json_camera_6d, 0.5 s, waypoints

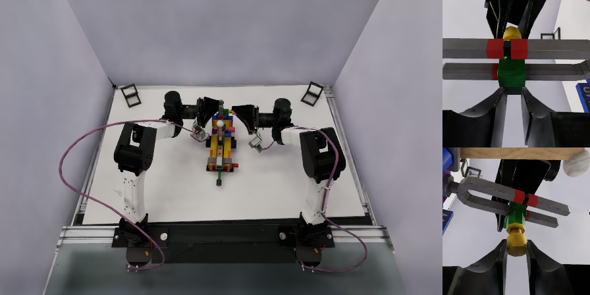R 54 -142 965, -100 -1 4, -3 -17 -99, 22. L -4 -166 984, 100 3 -4, 2 53 85, 20. Camera 961, -1 -51 -86
{"right": {"position": [0.054, -0.142, 0.965], "rotation": [-0.018, 0.986, -0.167, -0.033, -0.168, -0.985], "gripper": 0.022}, "left": {"position": [-0.004, -0.166, 0.984], "rotation": [-0.045, 0.849, -0.527, 0.021, 0.528, 0.849], "gripper": 0.020}}

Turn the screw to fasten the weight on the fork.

{"right": {"position": [0.053, -0.142, 0.966], "rotation": [-0.026, 0.875, -0.484, -0.017, -0.484, -0.875], "gripper": 0.019}, "left": {"position": [-0.004, -0.169, 0.981], "rotation": [-0.045, 0.854, -0.518, 0.021, 0.519, 0.855], "gripper": 0.016}}
